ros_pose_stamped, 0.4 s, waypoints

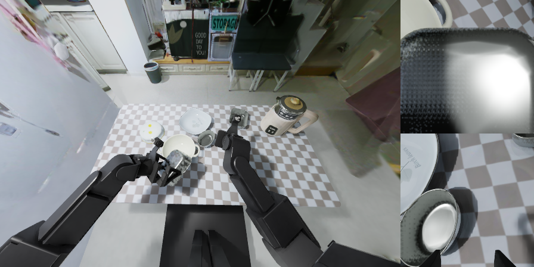R 479 -70 130, 62 10 -78, -16 -96 -24, 38. L 337 148 144, 20 -65 -73, -58 -68 45, 98. Base. Camera 219 26 615, 50 2 -87, 2 -100 -1
right_pose: {position: {x: 0.4786, y: -0.0698, z: 0.1299}, orientation: {x: -0.937, y: 0.116, z: -0.318, w: 0.091}}
right_gripper: {position: 0.0377}
left_pose: {position: {x: 0.3375, y: 0.1476, z: 0.1438}, orientation: {x: 0.894, y: -0.257, z: 0.200, w: 0.309}}
left_gripper: {position: 0.0978}
base: {forward: 0.0000, left: 0.0000, turn_left: 0.000}

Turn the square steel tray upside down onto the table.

right_pose: {position: {x: 0.4799, y: -0.0558, z: 0.1057}, orientation: {x: -0.944, y: 0.111, z: -0.305, w: 0.056}}
right_gripper: {position: 0.0388}
left_pose: {position: {x: 0.2932, y: 0.2042, z: 0.1266}, orientation: {x: 0.908, y: -0.337, z: 0.202, w: 0.145}}
left_gripper: {position: 0.0567}
base: {forward: -0.0001, left: 0.0000, turn_left: 0.001}
